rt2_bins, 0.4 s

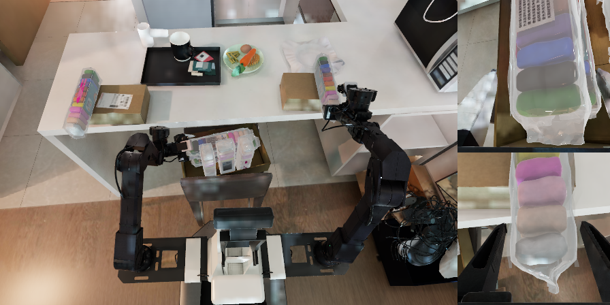R 483 -382 123, 81 -4 -58, -4 -100 1, 70. L 468 159 -119, 41 -77 -50, -88 -18 -45, 86. Camera -88 37 844, 47 -3 -88, -3 -100 1

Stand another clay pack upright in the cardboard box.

0 128 129 126 131 131 130 255 128 128 128 128 128 128 38
